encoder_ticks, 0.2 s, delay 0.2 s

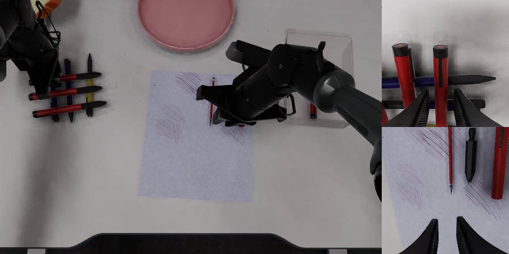R joints 26 113 -73 27 47 12, 335 -65 75, 3 40 -92, -8 -91 -40, 18. L joints -1 131 -97 -5 61 -100, 442 266 29, -1 -8 -100, 99 16 -2, 24. Camera -2 -4 864, 37 0 -93, 1 -100 0
2349,3334,1218,2360,2579,2187,18,2042,3534,943,1986,2747,915,24

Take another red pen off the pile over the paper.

2324,3199,1488,2849,2473,1731,18,2042,3536,954,1986,2733,915,25
